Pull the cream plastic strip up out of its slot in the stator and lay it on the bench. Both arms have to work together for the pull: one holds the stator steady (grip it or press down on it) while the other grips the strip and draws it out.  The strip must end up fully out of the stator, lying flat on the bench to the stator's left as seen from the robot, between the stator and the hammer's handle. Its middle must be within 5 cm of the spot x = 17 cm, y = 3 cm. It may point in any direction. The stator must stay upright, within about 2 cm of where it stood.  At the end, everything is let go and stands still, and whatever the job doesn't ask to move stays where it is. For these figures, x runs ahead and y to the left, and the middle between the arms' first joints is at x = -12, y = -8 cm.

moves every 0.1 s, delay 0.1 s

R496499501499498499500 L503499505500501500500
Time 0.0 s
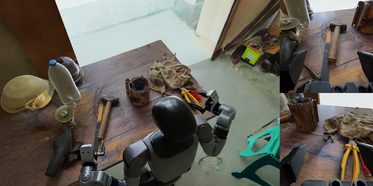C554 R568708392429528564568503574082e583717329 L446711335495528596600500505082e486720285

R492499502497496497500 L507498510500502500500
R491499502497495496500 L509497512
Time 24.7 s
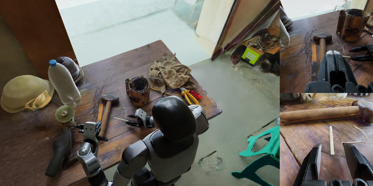C554 R481737376408530524525500597035e566710372 L453702355518530594598499481000e468706280

R502494500
R505488499
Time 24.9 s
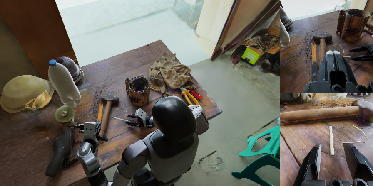C554 R481737376408530524525500597035e567710372 L453702355518530594598499481000e468706280

R506484498
R506483498
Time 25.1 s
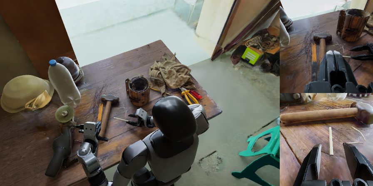C554 R482735376408530524525499597035e568709373 L453702355518530594598499481000e468706280

R506484498
R507484498
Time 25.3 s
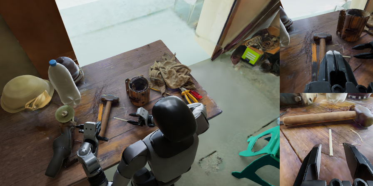C554 R483732375408530524525500597035e569707374 L453702355518530594598499481000e468706280

R506483498
R505486498
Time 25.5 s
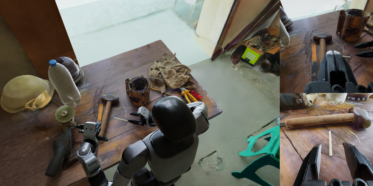C554 R484730375408530524525500597035e570706375 L453702355518530594598499481000e468706280

R503492499
R501497500
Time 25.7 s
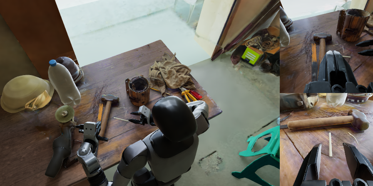C554 R485728375408530524525500597035e571705375 L453702355518530594598499481000e468706280

hold
hold
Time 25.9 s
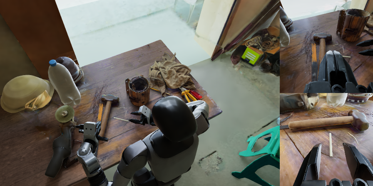C554 R485727374408530524525500597035e571704375 L453702355518530594598499481000e468706280

hold
hold
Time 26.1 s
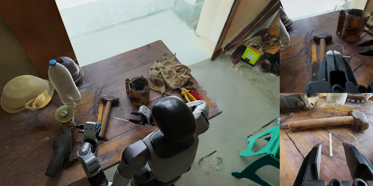C554 R485727374408530524525500597035e571704375 L453702355518530594598499481000e468706280

hold
hold
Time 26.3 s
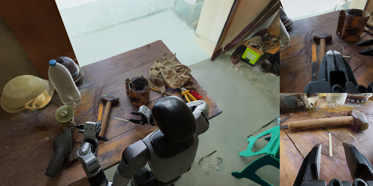C554 R485727375408530524525500597035e571704375 L453702355518530594598499481000e468706280

hold
hold
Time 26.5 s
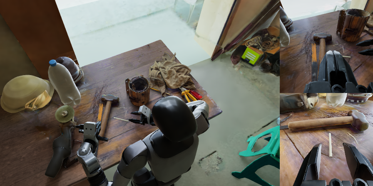C554 R485727375408530524525500597035e571704375 L453702355518530594598499481000e468706280

hold
hold
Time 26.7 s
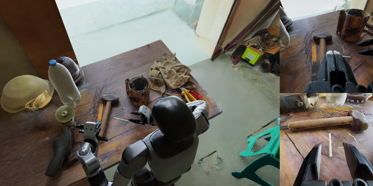C554 R485727375408530524525500597035e571704375 L453702355518530594598499481000e468706280

hold
hold
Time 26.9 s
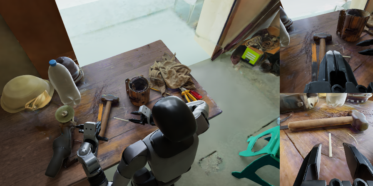C554 R485727375408530524525500597035e571704375 L453702355518530594598499481000e468706280

done
